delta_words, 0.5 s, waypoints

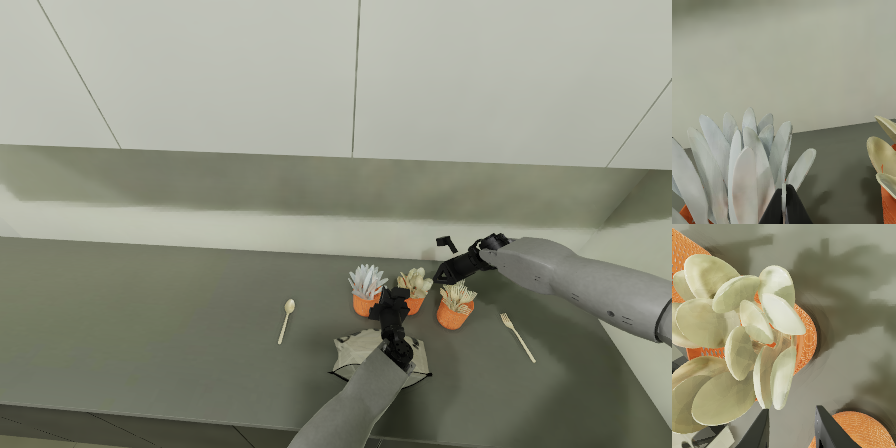R 326 705 530, -46 87 20, 79 29 54, 23. L 151 712 492, 0 11 99, 97 22 -2, 1. Base. Camera 864, 0 67 74, 100 0 0

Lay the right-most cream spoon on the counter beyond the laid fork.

R left 7 down 6 away 10 tipaway 1 close 1 L right 0 close 1 B500500500
